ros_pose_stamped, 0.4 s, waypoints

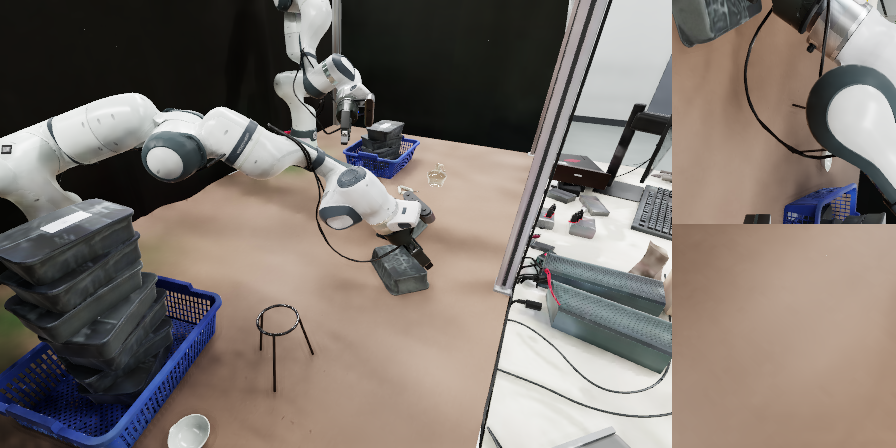R 761 -28 40, 44 45 -78, 71 -70 -1, 88. L 416 149 271, 37 -82 -43, 17 -39 90, 0. Camera 948 -853 630, -42 75 -51, 87 49 0
right_pose: {position: {x: 0.7613, y: -0.0278, z: 0.0396}, orientation: {x: -0.871, y: -0.361, z: -0.306, w: 0.133}}
right_gripper: {position: 0.0878}
left_pose: {position: {x: 0.4156, y: 0.1491, z: 0.2706}, orientation: {x: 0.827, y: 0.176, z: 0.114, w: 0.522}}
left_gripper: {position: 0.0000}

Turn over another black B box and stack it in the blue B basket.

right_pose: {position: {x: 0.7413, y: -0.0582, z: 0.0347}, orientation: {x: -0.901, y: -0.314, z: -0.282, w: 0.099}}
right_gripper: {position: 0.0876}
left_pose: {position: {x: 0.4157, y: 0.1492, z: 0.2710}, orientation: {x: 0.827, y: 0.176, z: 0.114, w: 0.522}}
